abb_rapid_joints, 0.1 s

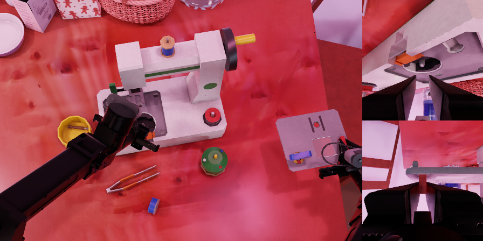R joints -45 63 37 -18 -43 -34, 287 -417 170, 85 14 -51, -16 99 0, 8. L joints -35 102 63 -12 -3 -3, 377 53 82, 55 -32 -77, 51 86 0, 20. Camera -13 -43 1106, 36 -1 -93, -3 -100 0
T_ROB_R: MoveAbsJ [-45.1,62.6,36.7,-17.8,-43.4,-33.5], vmax, fine, tool0;
T_ROB_R: g_MoveTo 7.8;
T_ROB_L: MoveAbsJ [-35.4,102.2,62.9,-11.5,-2.8,-3.2], vmax, fine, tool0;
T_ROB_L: g_MoveTo 20.3;

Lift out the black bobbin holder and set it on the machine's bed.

T_ROB_R: g_MoveTo 0.0;
T_ROB_L: MoveAbsJ [-35.5,105.6,63.3,-8.5,-2.8,-3.2], vmax, fine, tool0;
T_ROB_L: g_MoveTo 20.2;
